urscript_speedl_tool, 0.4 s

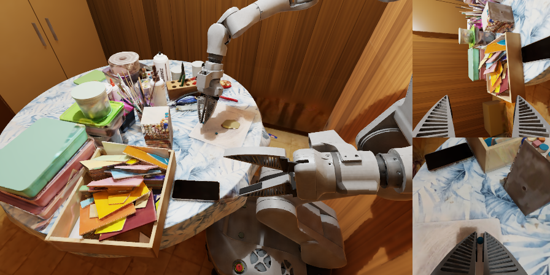R -11 594 702, -18 91 -38, -89 1 45, 11. L 65 378 271, -92 33 20, 32 94 -9, 119. Camera 668, 0 70 71, 100 0 0

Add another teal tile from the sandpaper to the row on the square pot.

speedl(in_tool([0.174, 0.108, -0.141, 0.01, 0.00, 0.00]), a=5) # right
rq_move(243) # right
speedl(in_tool([0.000, 0.000, 0.000, 0.00, 0.00, 0.00]), a=5) # left
rq_move(3) # left
